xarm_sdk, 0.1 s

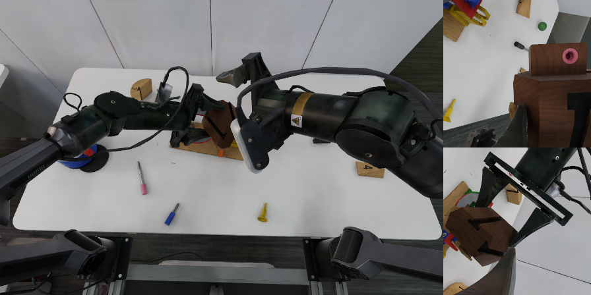R 239 -26 440, 56 63 -55, 40 37 84, 91. L 288 20 308, 29 -80 -52, 39 -40 83, 79. Camera -12 3 765, 44 -2 -90, 0 -100 2
right.set_servo_cartesian([239.0, -25.8, 440.3, 123.2, -2.7, 136.7])
right.set_gripper_position(782)
left.set_servo_cartesian([288.1, 20.3, 308.1, 122.3, 11.3, 26.8])
left.set_gripper_position(673)

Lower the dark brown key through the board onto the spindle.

right.set_servo_cartesian([230.9, -30.3, 411.9, 128.4, 8.8, 142.5])
right.set_gripper_position(787)
left.set_gripper_position(320)
